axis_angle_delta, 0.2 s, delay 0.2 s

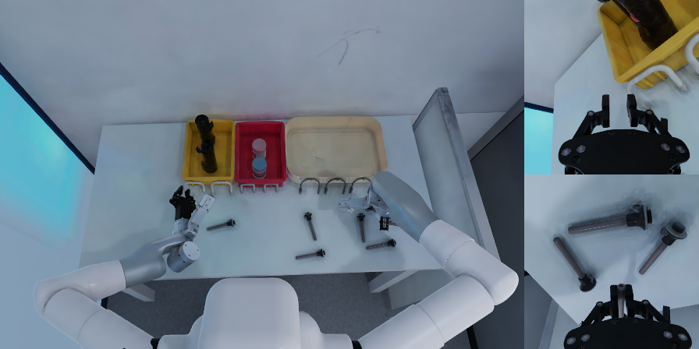R 412 -405 75, 1 -26 -97, 99 -14 5, 8. L 496 250 107, 93 14 -34, -15 -71 -69, 20. Camera 10 -15 1262, 43 1 -90, 1 -100 0

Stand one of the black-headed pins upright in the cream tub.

right position: 4.5 0.7 4.0; rotation: 0.74 -0.52 -0.42 17.5; gripper: 0.0
left position: 0.0 0.0 0.0; rotation: -0.67 -0.30 0.68 0.1; gripper: 2.0
